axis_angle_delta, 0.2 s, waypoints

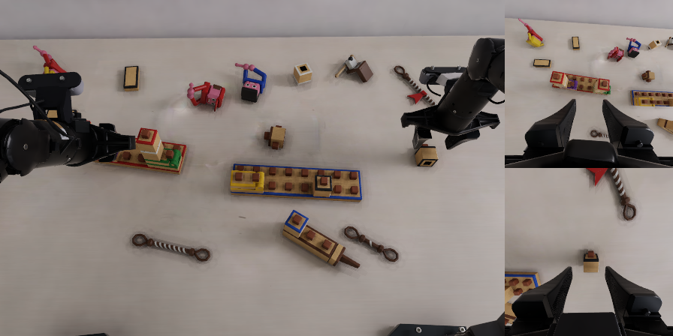R 384 -354 66, 0 -1 -100, -5 -100 1, 57. L 326 241 178, 54 -11 -84, -7 -99 8, 46. Camera -4 8 698, 47 -1 -88, -2 -100 0

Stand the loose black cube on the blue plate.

right position: 0.5 -0.5 -2.5; rotation: -0.39 -0.37 -0.84 0.9; gripper: 5.7
left position: 0.4 0.0 0.8; rotation: -0.23 -0.97 0.02 1.9; gripper: 4.7
